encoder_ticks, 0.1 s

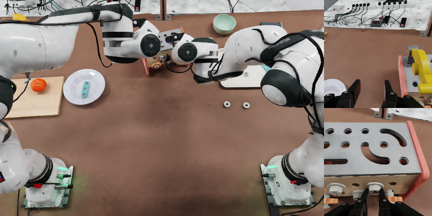R joints 55 31 -16 -109 -53 166 77, 565 -53 120, 60 9 -79, 25 -97 8, 20. L joints -58 9 8 -116 56 123 -96, 512 153 276, 65 32 -69, 27 -95 -18, 44. Camera -188 -2 1049, 44 2 -90, -1 -100 -2
2673,2398,1862,803,1446,3932,2927,20,1389,2147,2135,723,2682,3446,955,44

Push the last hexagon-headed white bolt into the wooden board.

2673,2400,1863,807,1447,3928,2925,0,1389,2147,2135,723,2682,3446,955,44
